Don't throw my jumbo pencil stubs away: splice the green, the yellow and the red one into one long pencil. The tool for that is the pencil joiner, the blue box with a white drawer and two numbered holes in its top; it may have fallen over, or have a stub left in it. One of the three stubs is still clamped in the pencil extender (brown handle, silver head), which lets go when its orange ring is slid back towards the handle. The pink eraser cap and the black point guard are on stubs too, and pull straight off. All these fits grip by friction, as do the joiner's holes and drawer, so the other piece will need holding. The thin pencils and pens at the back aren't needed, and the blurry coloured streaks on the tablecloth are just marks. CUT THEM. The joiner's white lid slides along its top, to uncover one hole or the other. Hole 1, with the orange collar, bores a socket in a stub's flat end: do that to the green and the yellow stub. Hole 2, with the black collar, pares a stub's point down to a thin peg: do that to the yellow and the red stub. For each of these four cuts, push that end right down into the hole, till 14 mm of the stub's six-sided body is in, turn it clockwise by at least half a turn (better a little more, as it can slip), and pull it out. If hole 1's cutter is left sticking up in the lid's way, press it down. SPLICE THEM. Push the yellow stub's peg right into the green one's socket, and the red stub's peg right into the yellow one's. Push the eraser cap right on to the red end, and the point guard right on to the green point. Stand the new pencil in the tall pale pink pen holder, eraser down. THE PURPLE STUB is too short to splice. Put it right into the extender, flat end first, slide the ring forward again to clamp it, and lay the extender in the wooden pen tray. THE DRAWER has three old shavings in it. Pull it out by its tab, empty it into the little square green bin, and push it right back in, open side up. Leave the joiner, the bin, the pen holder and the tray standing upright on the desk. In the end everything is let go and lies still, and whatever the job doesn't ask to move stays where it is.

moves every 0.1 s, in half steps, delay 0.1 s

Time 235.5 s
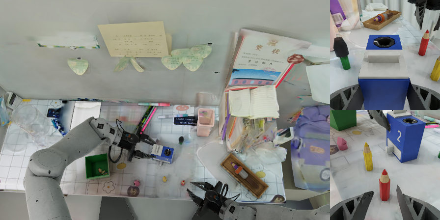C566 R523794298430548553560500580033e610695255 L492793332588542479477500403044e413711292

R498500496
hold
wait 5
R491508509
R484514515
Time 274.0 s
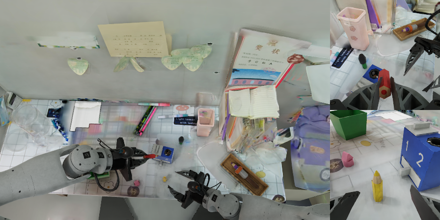C566 R505793304424547546552499586065e607705255 L486756317574562524529502404014e379676262

R494506491498502499500 L495498494499498492490
R493506490 L495498494499498492490
R494504491 L492500497499498494490
R495502494 L494504498
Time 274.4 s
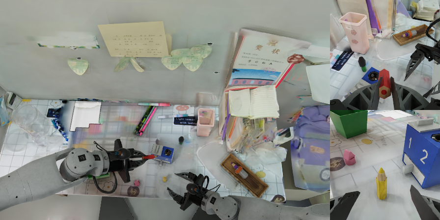C566 R505794302425547547553500585065e607706255 L485754316577558525531501405014e377679258

R497500498 L498504499
R496498499 L498504499
R496498499 L498504499
R496498499 L498504499
L498504499
L498504499
L498504499
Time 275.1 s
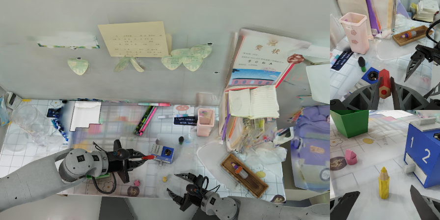C566 R504795301425547547553500585065e607706255 L484754316578557525531500405014e377679257

hold
hold
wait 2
R490508507500500500468
R479514512500500500468
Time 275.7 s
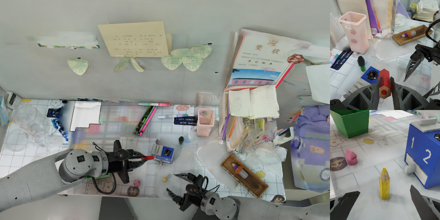C566 R504795302425547546553500585059e606706256 L484755315578558525531500405014e377679257

R479514515500502500481
R489510509
R491510506
R493510507
